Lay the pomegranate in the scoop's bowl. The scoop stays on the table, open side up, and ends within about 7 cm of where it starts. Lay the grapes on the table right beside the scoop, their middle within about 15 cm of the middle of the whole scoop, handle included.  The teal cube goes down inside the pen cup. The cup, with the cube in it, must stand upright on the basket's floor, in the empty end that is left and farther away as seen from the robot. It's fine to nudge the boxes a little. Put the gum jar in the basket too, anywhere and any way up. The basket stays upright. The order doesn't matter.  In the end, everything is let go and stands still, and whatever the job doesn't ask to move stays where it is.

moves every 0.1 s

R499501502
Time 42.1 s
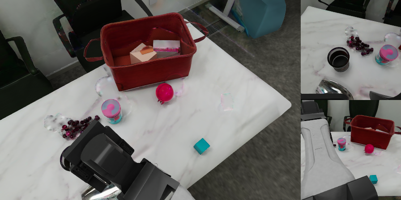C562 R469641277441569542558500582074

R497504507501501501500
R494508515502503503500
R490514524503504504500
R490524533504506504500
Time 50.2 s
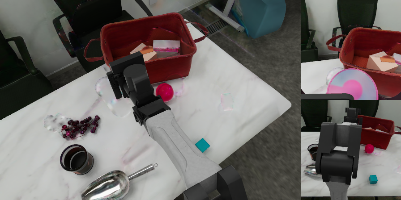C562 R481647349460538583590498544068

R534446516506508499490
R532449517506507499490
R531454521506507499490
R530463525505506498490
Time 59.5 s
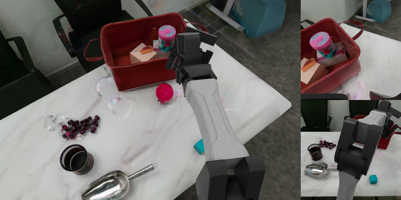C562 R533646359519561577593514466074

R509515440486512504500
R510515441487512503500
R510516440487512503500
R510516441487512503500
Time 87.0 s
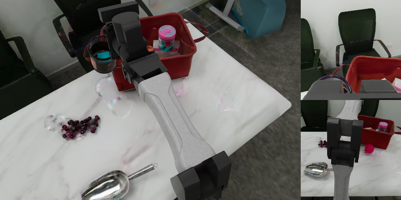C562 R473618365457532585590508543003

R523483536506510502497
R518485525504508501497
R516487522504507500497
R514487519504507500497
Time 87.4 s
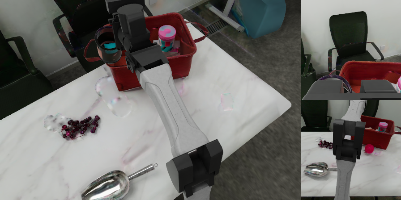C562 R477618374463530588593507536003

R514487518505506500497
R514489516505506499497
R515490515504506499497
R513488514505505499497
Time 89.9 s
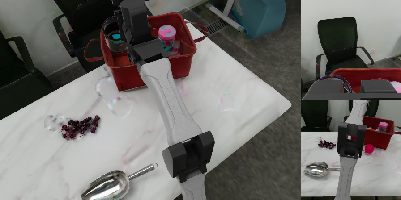C562 R482618383473526593596503527003

hold
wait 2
R497513505498500500497
R496527510496500499497
R494540515494500498497
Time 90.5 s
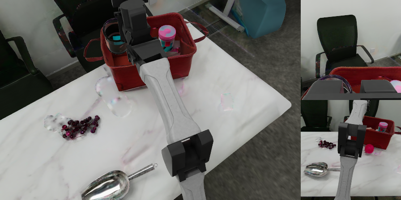C562 R482622384474528592596502527003

R493546518493500498497
R494544516493500498497
R496539513493500498497
R497534509494500498497
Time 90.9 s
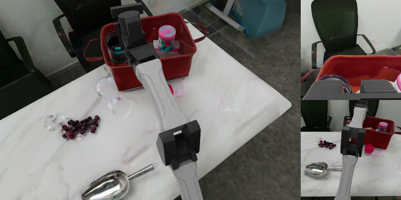C562 R480639390475538589596501527003

R498532508495500498497
R500535506494500498497
R501538506494500498497
R503538506494500498497
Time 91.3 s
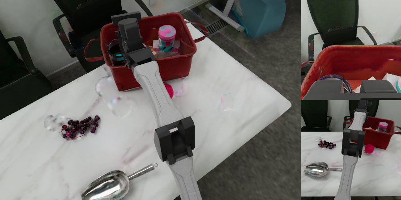C562 R479651391476544586596501526003

R505535505494500498497
R505527504496500499497
R505523503496500499497
R503518502
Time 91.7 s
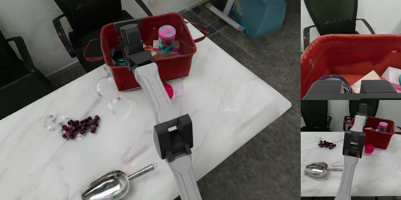C562 R481660392478549584597500525003

R502518502497499499497
R501518502497499499497
R501518502
R501515501
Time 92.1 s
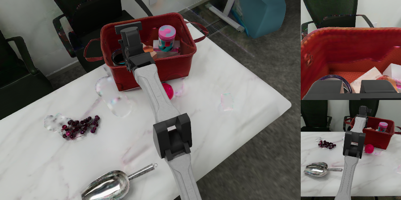C562 R481665392478552583597500525003

R502510501499499500497
R502508501
R501504503500499500497
R501506503
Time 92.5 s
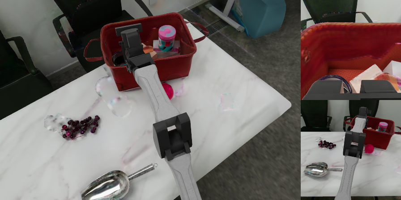C562 R481667392479553582597499525003

R500507503
R500505503
R500505503
R500505503
R500505503
R500505503
R500504503
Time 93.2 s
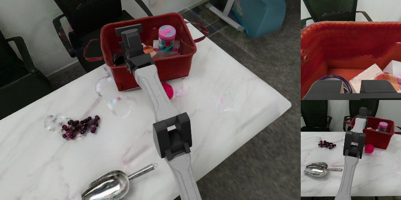C562 R481668392479553582597499526003

R499504502
R499502502
R499501501
hold
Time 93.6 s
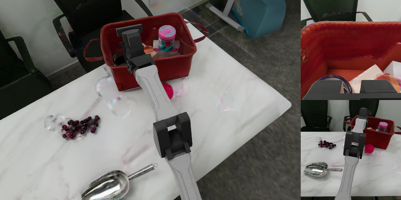C562 R481668393478553582597499526003

hold
hold
R500501499499500500515
R500501499499500500515
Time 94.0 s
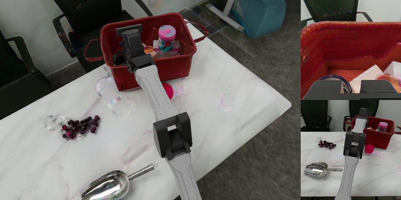C562 R481668393478552582596500527012

R500501499499500500514
hold
hold
hold
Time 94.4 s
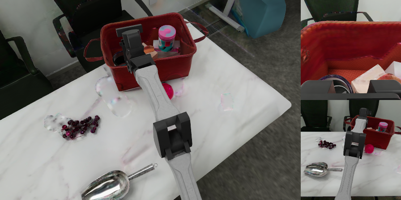C562 R481669393477553582596500527017

hold
R501488499501501500500
R501475499503501501500
R501463498505501502500
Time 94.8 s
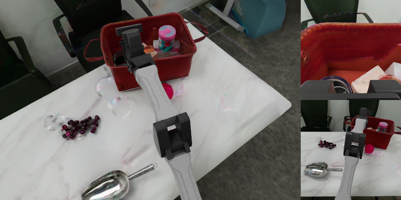C562 R481667393477552583596500527017

R502455496506501502500
R503446493507501502500
R503432492509501503500
R506422487509501503500
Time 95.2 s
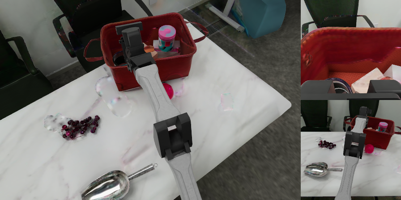C562 R481664393477550583596500527017

R506428487509501503500
R508428483508501503500
R514440474503501502500
R519451467498501501500
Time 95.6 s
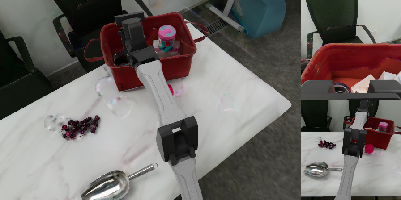C562 R483649390476545586596500527017

R525464461494501500540
R528471456491501500540
R529479452489500501540
R528483450488500501522
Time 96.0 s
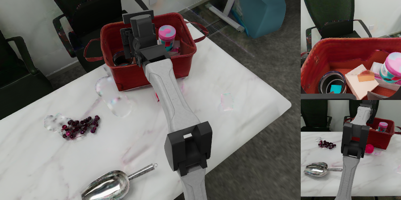C562 R491644381478553582597501525069

R526489450488500501509
R525493451488501501500
R524501452488501501500
R524506455488502500500
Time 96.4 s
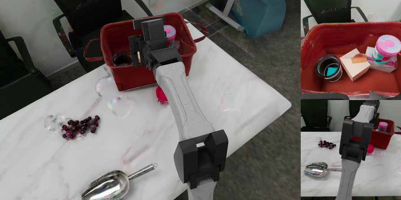C562 R499647370480562576597503524073

R524512457488502499500
R524514459489502499500
R523515460489502498500
R522514460490502498500
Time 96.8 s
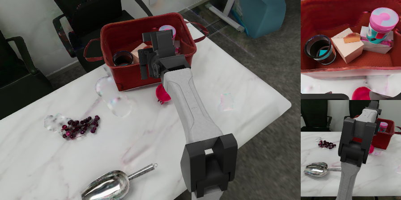C562 R507656360484573567598503520073

R521512463492501497500
R520511464493501497500
R514502473496500498500
R513500478498500498500
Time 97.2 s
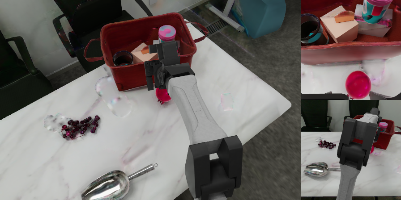C562 R512665353487579560598502518073

R511498480499500498500
R511498480
R510496484501500499500
R509493488502500499500
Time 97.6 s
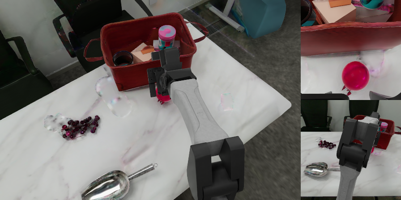C562 R515670348489583554598501518073

R507489493503500499500
R506488494504499499500
R505489494504499499500
R506491493504500499500
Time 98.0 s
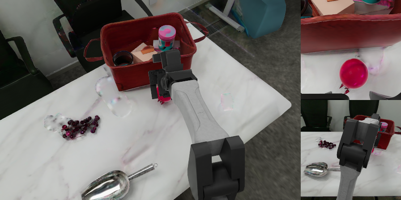C562 R517672347490584553598501518073

R506491493504500499500
R505488495505500499500
R504484497506500500500
R503481499506500500500
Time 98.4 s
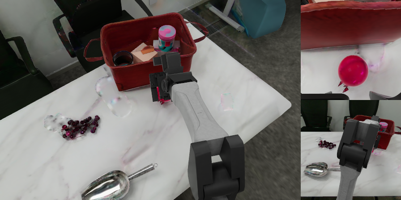C562 R517674345490585551598501518073

R503481499506500500500
R503481499506500500500
R503481499506500500500
R502482499506500500500
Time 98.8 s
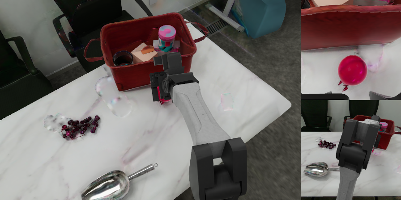C562 R518672345490584554598501518073

R502487501504500500500
R501495501
R501502500
R501505499
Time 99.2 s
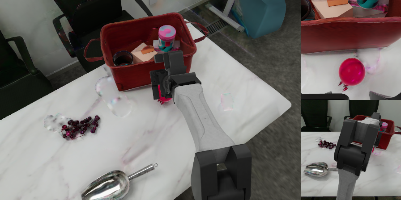C562 R518668346489582557598500518073

R500505499
R500505499
R500504499
R500504499
R500504499
R500504499
R500504499
R500504499
R500514506
R500521511
R500523513
R500521516
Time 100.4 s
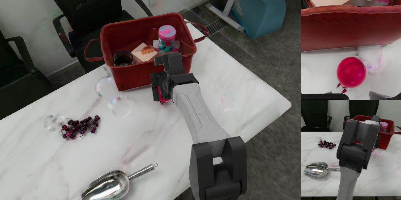C562 R518675346490584553598500518073

R499513518503500500500
R498509519505500500500
R498505517505500500500
R497503516504500500500
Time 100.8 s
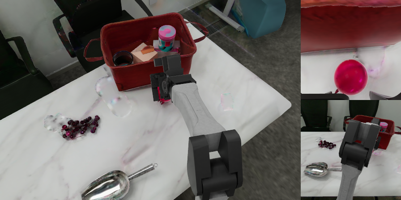C562 R518679349490584554598500517073

R497503515504500500500
R497505515503500500500
R497501514504500500500
R497499515504500500500
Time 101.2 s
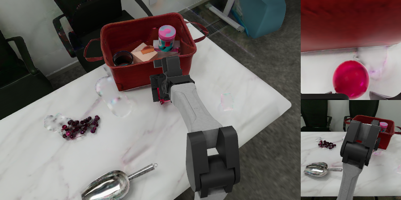C562 R518682349491585553598500517073

R497498517505500500500
R497498517505500500500
R497496516505500500500
R497493514505500500500
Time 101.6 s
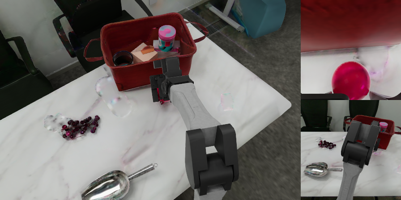C562 R518684350491585552598500517073

R497491514505500500500
R497491514505500500500
R498491514505500500500
R498493511505500500500
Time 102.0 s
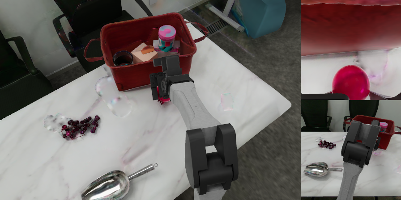C562 R517682352490583555598500517073

R499496507
R500500502
R500501500
hold
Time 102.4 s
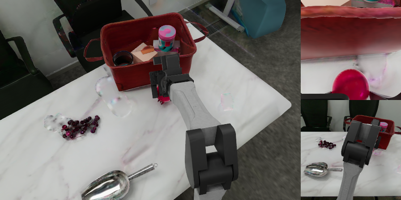C562 R517681354490582557598500517073

hold
hold
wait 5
R500501499499500500460
R500501499499500500460
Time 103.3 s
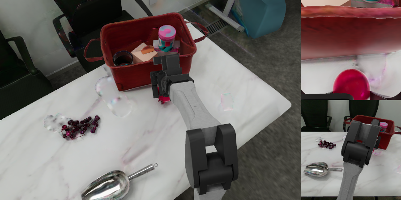C562 R517681354490582557599500517068

R500501499499500500460
R500501499499500500460
R500501499499500500460
R500492494
R500483489499499500490
R498474481498496499490
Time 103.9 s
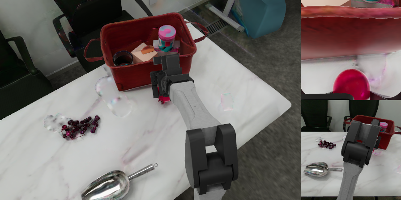C562 R518681354491582557598499517068

R496466472497493498490
R491460462496490498490
R484455457497487498490
R477457454497486498490
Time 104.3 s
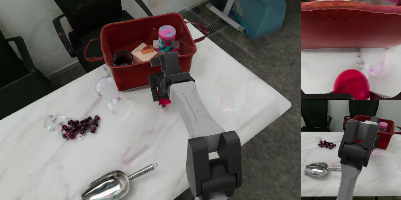C562 R516675347490584553597496525068

R475464450496485498490
R475475446493486498490
R478482442491486498490
R479485442491487498490
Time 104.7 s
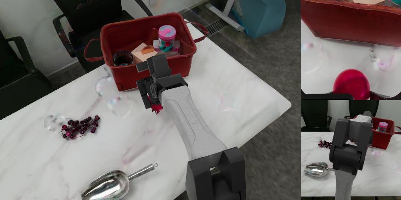C562 R508668336486587548592494538068

R479485442492487498490
R478483443493487498490
R478483444493487498490
R480483444493488498490
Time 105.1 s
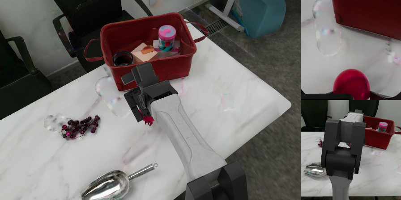C562 R499665323483590541586494550068

R481485444493488499490
R483486443493489498490
R484487443493489498490
R483487444494489498490
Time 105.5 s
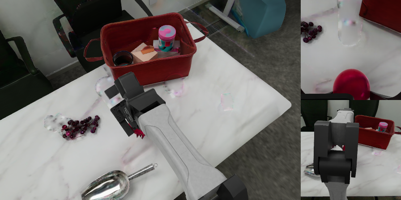C562 R491662310480592534578495562068

R485487444494490498490
R486487445494490498490
R487488446495491498490
R488489446495492498490
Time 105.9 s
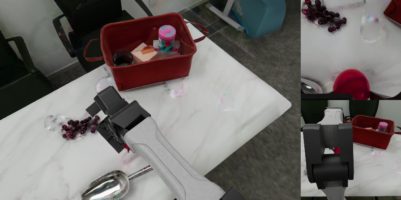C562 R483660297478594527568495573068

R489489446495493498490
R490489447495493498490
R491489448495493498490
R491490449496493499490
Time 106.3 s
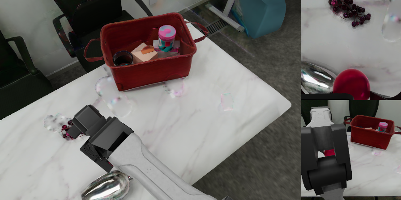C562 R476659283477595521558496581068

R492490452496493499490
R498490464497497500490
R501491468497498500490
R501491471498498500490
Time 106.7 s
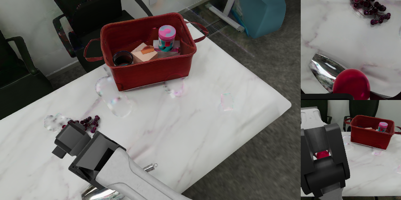C562 R471659274477596516551497586068

R501491473498498500490
R500492473498497500490
R502492477498498500490
R503493480498499501490
